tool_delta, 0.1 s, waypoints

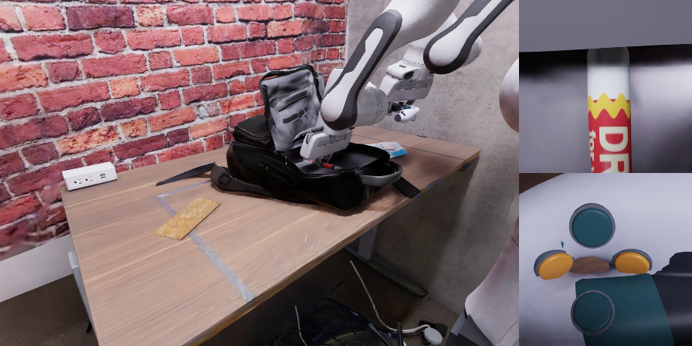R 467 167 928, -11 97 24, -91 0 -42, 67. L 194 309 794, -13 98 12, 76 2 65, 16. Camera 377, 0 40 92, 100 0 0

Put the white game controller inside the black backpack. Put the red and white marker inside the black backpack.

R500500500500500501494 L504502499498503498494
